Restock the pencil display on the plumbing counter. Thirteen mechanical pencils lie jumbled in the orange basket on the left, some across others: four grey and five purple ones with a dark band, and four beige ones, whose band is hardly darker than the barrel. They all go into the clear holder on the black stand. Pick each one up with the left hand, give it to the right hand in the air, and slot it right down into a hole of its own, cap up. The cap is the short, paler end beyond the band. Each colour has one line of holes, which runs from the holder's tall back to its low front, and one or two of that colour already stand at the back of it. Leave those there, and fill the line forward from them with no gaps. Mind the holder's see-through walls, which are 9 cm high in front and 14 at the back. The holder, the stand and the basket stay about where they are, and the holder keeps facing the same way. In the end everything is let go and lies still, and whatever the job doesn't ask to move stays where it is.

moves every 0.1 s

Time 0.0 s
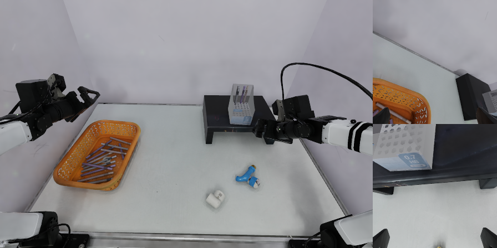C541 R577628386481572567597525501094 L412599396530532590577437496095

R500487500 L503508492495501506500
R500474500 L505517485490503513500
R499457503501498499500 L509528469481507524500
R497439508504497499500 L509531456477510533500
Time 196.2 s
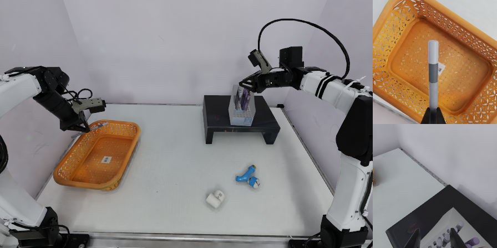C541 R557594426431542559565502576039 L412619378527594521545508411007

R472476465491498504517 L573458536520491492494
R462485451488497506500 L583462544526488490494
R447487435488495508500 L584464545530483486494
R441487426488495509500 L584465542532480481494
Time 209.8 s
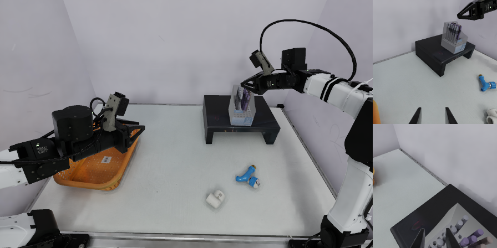C541 R557592422432541561567501575022 L466596358564526573576493436026

R526474474496500500500
R540484461496500499500
R548486452
R547487447
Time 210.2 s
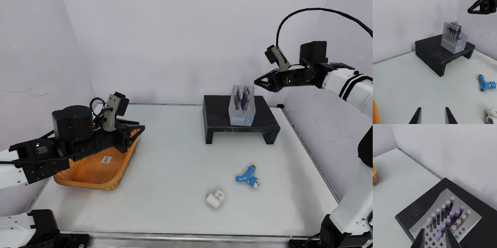C541 R570587414434543562570503572022 L466596358564526573576493436026

R533490455500496500500
R521498464499495500500
R508505477498494500500
R501510485497495500500
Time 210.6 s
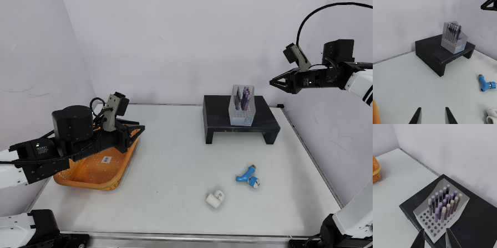C541 R578583406434542562569502572022 L466596358564526573576493436026

R499509489497496500500
R499507491498496500500
R499506492498497500500
R499505493498497500500
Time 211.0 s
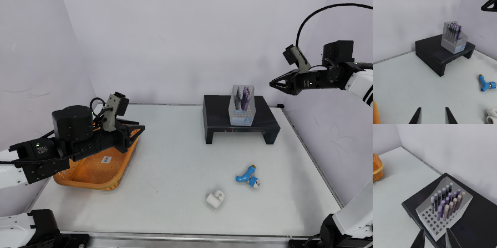C541 R577584405433543560568502574022 L466596358564526573576493436026

R500505494
R500503495
R500501497
R500499498
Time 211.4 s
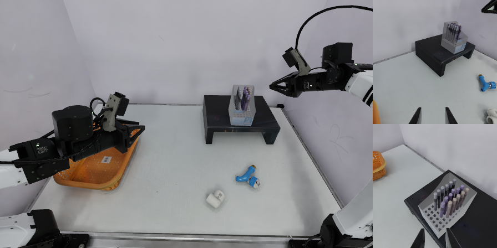C541 R577585403432544558566504575022 L466596358564526573576493436026

R500497499
R500497500
R500497500
hold
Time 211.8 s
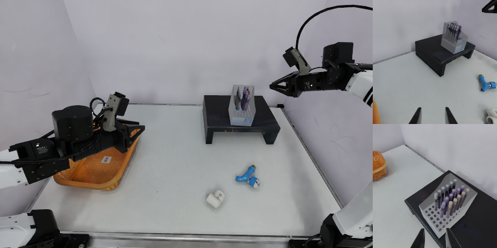C541 R577585403432544558566504575022 L466596358564526573576493436026

hold
hold
hold
hold
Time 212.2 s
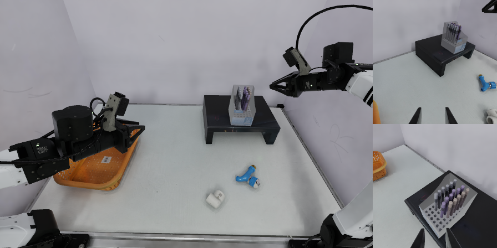C541 R577585403432544558566504575022 L466596358564526573576493436026

hold
hold
hold
hold
